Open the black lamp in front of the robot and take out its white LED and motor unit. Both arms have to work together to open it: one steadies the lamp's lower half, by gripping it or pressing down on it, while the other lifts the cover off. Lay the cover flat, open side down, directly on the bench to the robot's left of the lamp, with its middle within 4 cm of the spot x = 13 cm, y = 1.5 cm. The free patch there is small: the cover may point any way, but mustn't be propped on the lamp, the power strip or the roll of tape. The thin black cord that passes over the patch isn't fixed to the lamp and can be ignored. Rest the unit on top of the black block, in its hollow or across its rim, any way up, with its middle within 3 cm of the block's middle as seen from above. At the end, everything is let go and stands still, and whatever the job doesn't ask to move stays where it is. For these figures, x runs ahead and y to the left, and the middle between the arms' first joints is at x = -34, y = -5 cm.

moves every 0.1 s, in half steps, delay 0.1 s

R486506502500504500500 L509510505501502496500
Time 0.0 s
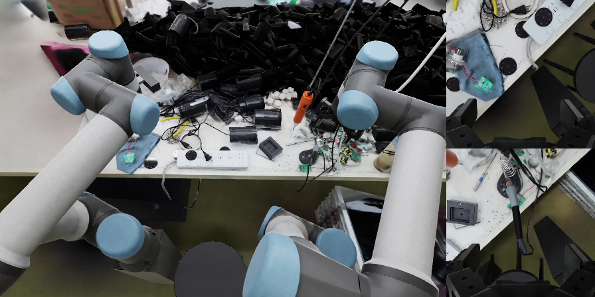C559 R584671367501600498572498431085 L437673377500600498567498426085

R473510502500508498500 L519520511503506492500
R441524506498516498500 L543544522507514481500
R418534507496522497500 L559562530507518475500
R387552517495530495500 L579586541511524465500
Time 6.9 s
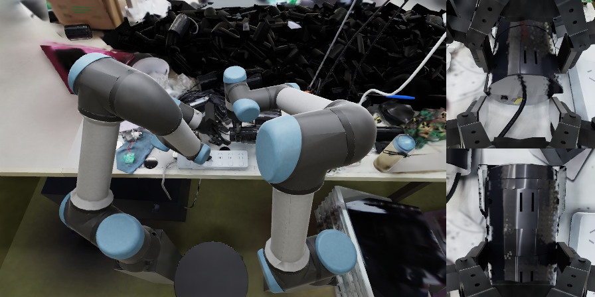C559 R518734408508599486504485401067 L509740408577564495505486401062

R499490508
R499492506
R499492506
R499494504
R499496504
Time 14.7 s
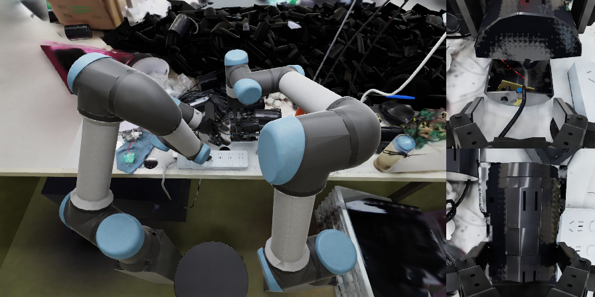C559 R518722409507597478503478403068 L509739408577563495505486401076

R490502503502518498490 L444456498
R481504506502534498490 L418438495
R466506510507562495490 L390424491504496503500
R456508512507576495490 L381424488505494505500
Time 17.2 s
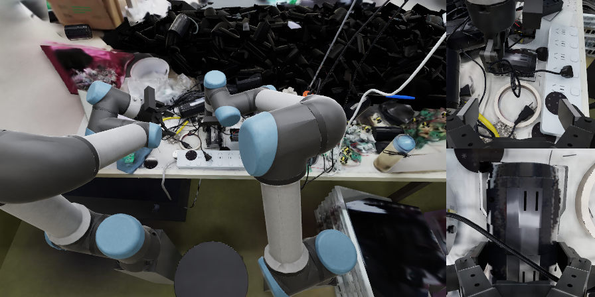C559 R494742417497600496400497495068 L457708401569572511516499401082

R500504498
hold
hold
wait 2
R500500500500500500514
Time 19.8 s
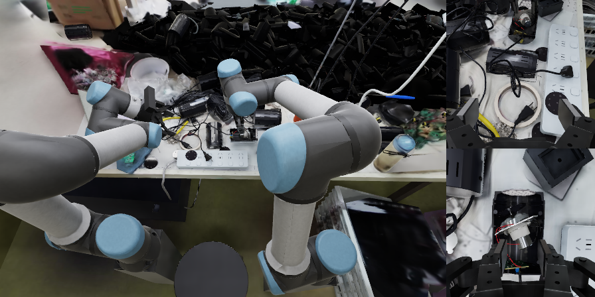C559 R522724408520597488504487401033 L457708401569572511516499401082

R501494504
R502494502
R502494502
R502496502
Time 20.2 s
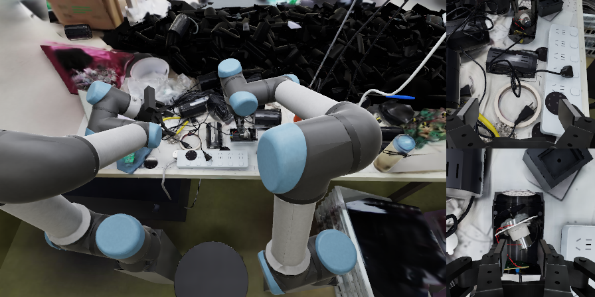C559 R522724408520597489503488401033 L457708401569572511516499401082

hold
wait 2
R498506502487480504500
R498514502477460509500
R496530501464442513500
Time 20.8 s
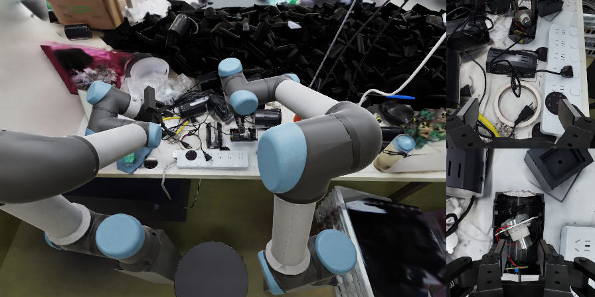C559 R522724409519597486510484402033 L457708401569572511516499401082

R498540500462438513500
R501546496473458508500
R505544493487480504500
R505536491
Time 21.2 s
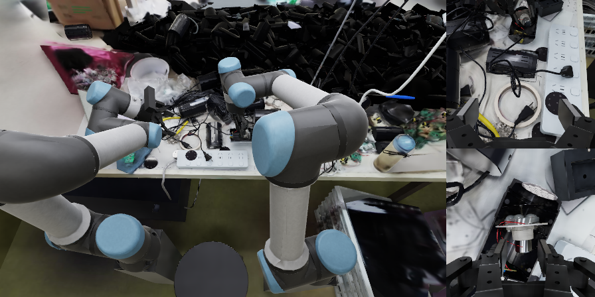C559 R522730408519595474541468415033 L457708401569572511516499401082

R505528493
R503518494
R503512496
R501508496
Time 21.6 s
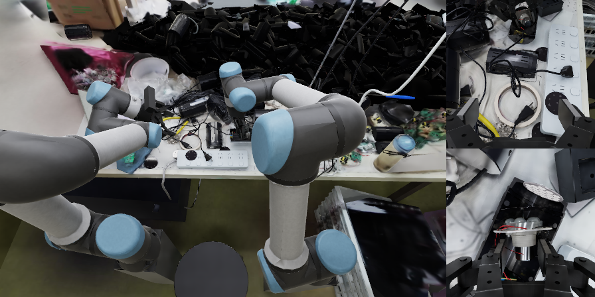C559 R522734408519595474542468415033 L457708401569572511516499401082

R501506496
R501506496
R500504498
hold
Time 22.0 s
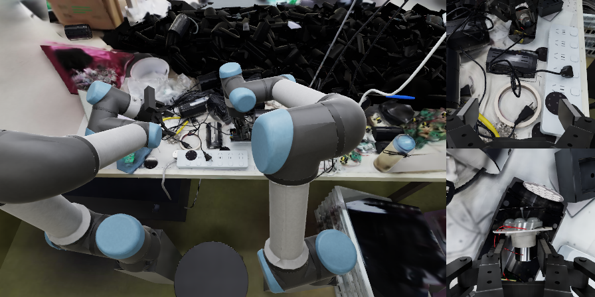C559 R522734407519594473542468415033 L457708401569572511516499401082

hold
hold
hold
R500502500500500500477
R500502500500500500477
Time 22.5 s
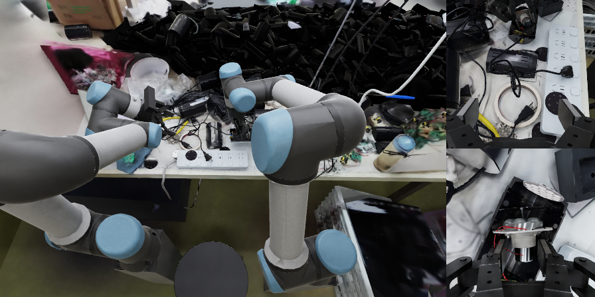C559 R522735407519594473542467415032 L457708401569572511516499401082

R500502500500500500479
R500500500500500500488
R500488500500500500488
R500476500500500500488
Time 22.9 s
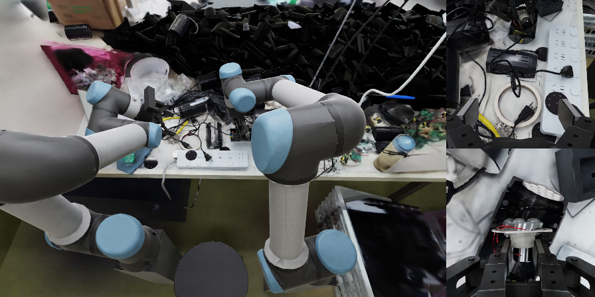C559 R522735407519594473542467415022 L457708401569572511516499401082

R500452500504500503490
R499436504510500503490
R508428497523500509490
R520432489530500514490
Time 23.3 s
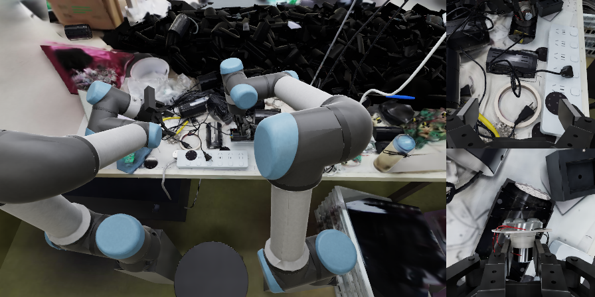C559 R523727407517595476542470414022 L457708401569572511516499401082

R543452467530500514490
R558470457525500511490
R570488445513500506490
R573492441506500503490
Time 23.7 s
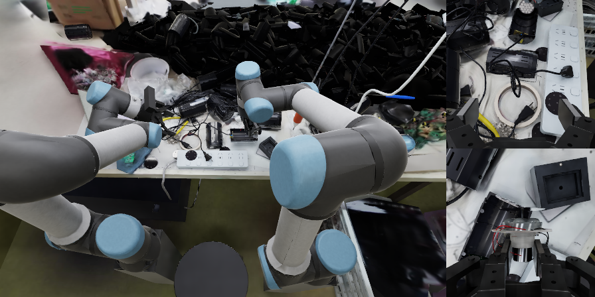C559 R530720401510599491544488411022 L457708401569572511516499401082

R566494448
R557494455
R533494476
R518494488
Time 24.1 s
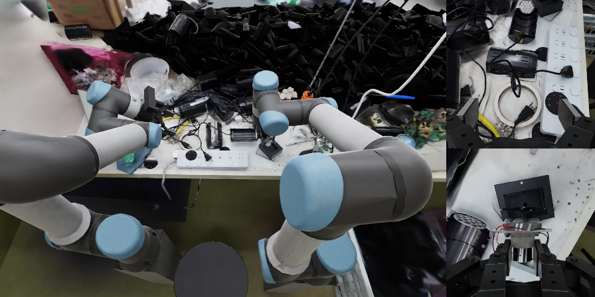C559 R541720391509599492544489411022 L457708401569572511516499401082

R506494501
R504494501
R502496502
R502496500
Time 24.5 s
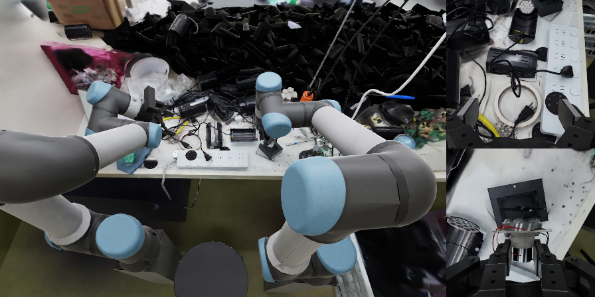C559 R543720391509599492544489411022 L457708401569572511516499401082

R502496502
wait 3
R502500500500490500490
R504500501500480500490
R510500499496458497490
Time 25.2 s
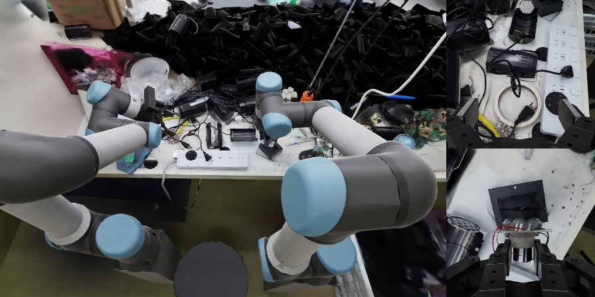C559 R543720391510599493547489412022 L457708401569572511516499401082

R514502500494444497490
R518504498493422495490
R518506498491412495490
R520506499489400494490
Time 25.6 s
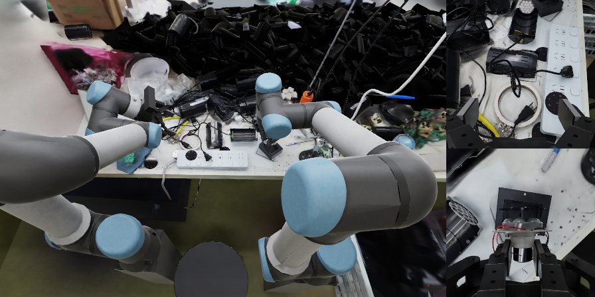C559 R546720391514599494576485436022 L457708401569572511516499401082

R522506499489396494490
R523508497489394494490
R523508497489394492490
R521506497489402492490
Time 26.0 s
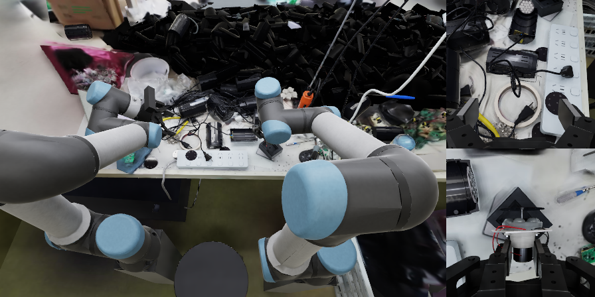C559 R550721391520598499598480497022 L457708401569572511516499401082

R521506497491406495490
R519510496492424497490
R514514498492434497490
R508520499496460497490
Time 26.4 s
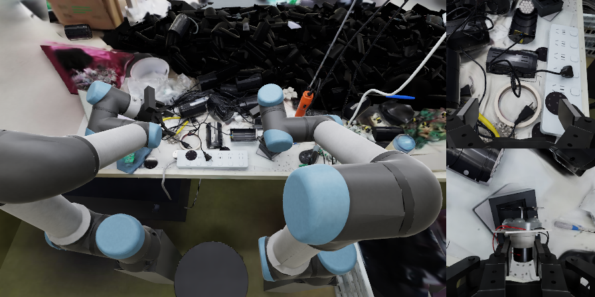C559 R553722391522597506584478550022 L457708401569572511516499401082

R504524499496476497490
R503526496498494500490
R501524496
R501518496
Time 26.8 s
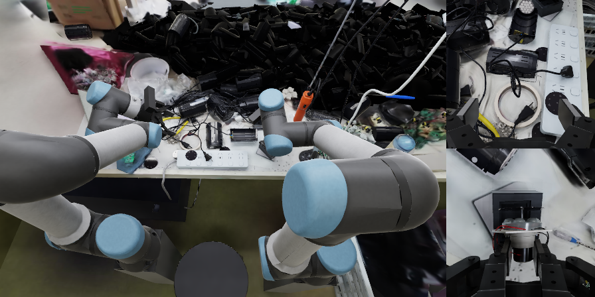C559 R554725391523597508575478562022 L457708401569572511516499401082

R500512498
R500508498
R498506498
R498504498
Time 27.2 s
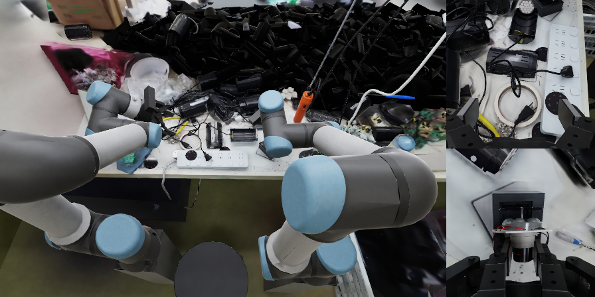C559 R555727391522597508575478562022 L457708401569572511516499401082

R498504498
R498504498
hold
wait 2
R500500498500500500526
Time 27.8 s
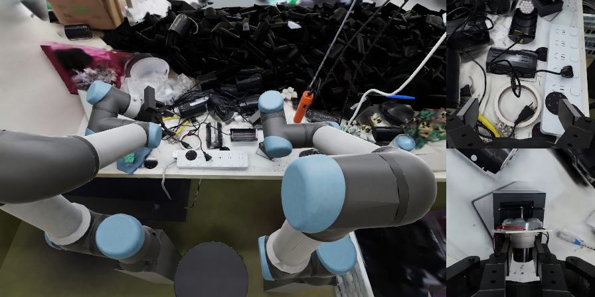C559 R554727391522597507575478562022 L457708401569572511516499401082

R500500498500500500526
R500500500500500500526
R500498500500500500516
R500486500
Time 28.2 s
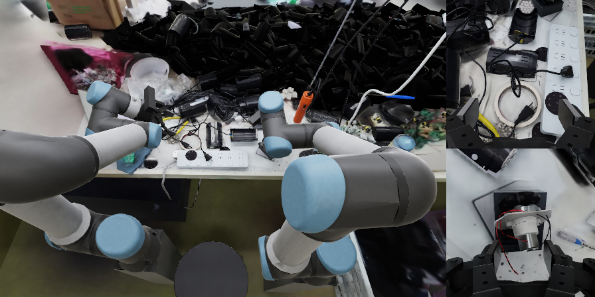C559 R554728390522597507575478562046 L457708401569572511516499401082

R502472498
R504448497
R507432495
R507420495
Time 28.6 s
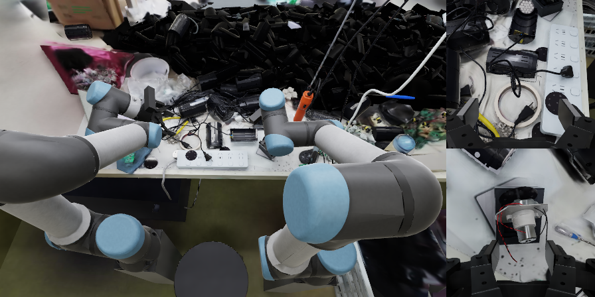C559 R555722389522597507575478562048 L457708401569572511516499401082

R509420495
R508436497
R506450499
R504474503
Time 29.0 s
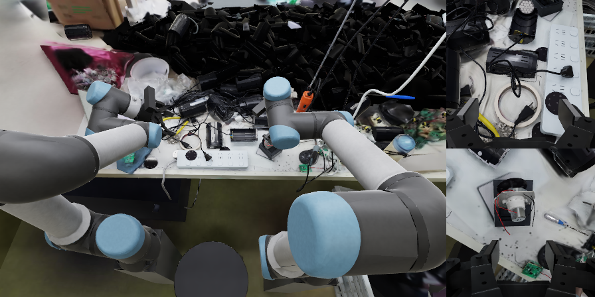C559 R556710388522597507575478562048 L457708401569572511516499401082

R501484504
R501494504
R501494504
R501496504
R501496504
R502496502
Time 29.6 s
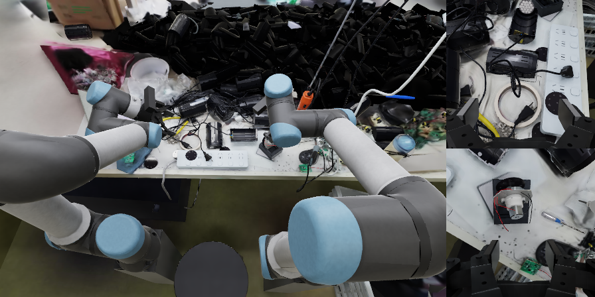C559 R556708388522597507575478562048 L457708401569572511516499401082

hold
hold
hold
hold
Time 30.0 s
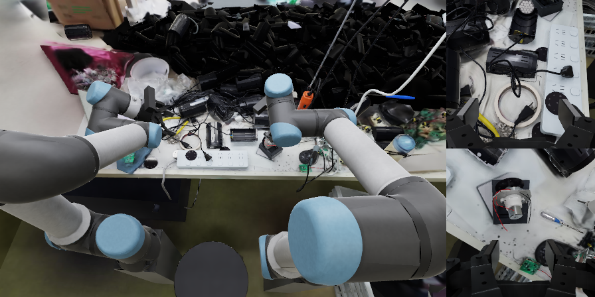C559 R556707388522597507575478562048 L457708401569572511516499401082

hold
hold
hold
hold
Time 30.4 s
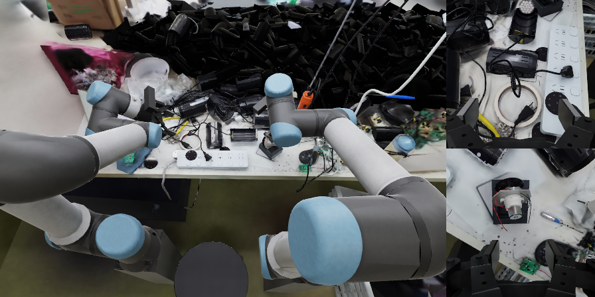C559 R556707388522597507575478562048 L457708401569572511516499401082

hold
hold
hold
hold
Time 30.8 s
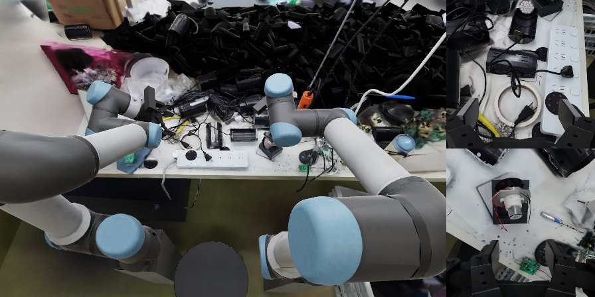C559 R556707388522597507575478562048 L457708401569572511516499401082

hold
hold
hold
hold
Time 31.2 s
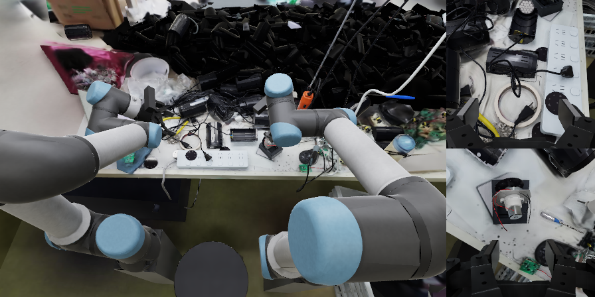C559 R556707388522597507575478562048 L457708401569572511516499401082

done
